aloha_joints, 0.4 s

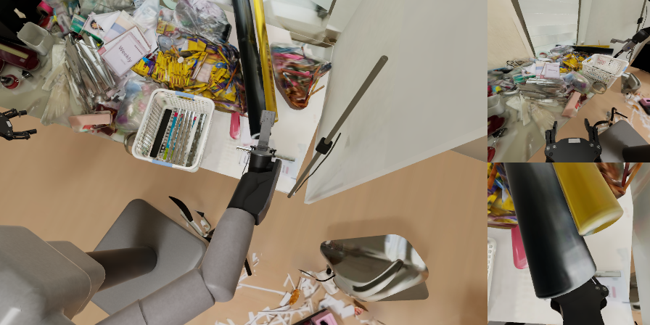R joints 74 27 -103 -40 87 39 9, 645 -235 16, 41 15 -90, 36 -93 0, 23. L joints 44 17 -57 -118 -13 25 -69, 266 424 150, 75 -33 -57, -39 -92 1, 70. Camera 358 -348 1064, 19 13 -97, 55 -83 -1
[0.760, 0.301, -1.004, -2.066, -0.227, 0.445, -1.208, 1.00, 1.290, 0.468, -1.806, -0.698, 1.525, 0.675, 0.153, 0.33]

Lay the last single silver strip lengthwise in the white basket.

[0.760, 0.301, -1.004, -2.066, -0.227, 0.445, -1.208, 1.00, 1.290, 0.558, -1.791, -0.840, 1.547, 0.671, 0.085, 0.33]
